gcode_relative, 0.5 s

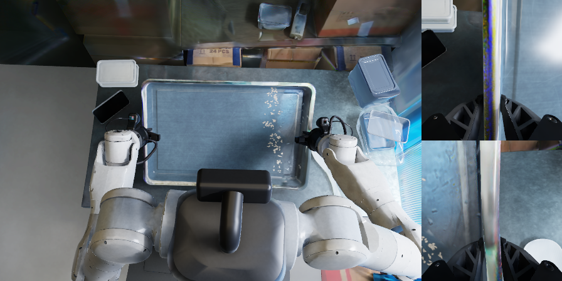R 366 -296 147, 52 18 -83, 11 -98 -15, 16. L 359 267 147, 52 -16 -84, -9 -99 14, 17. Camera -45 41 1361, 30 0 -96, 3 -100 1

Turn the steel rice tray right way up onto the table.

T1 G91 G1 X-27.4 Y-0.8 Z-48.7 A0.0 B20.5 C0.0 S0.0
T2 G91 G1 X-25.5 Y0.3 Z-50.0 A-0.2 B20.6 C-0.4 S0.0
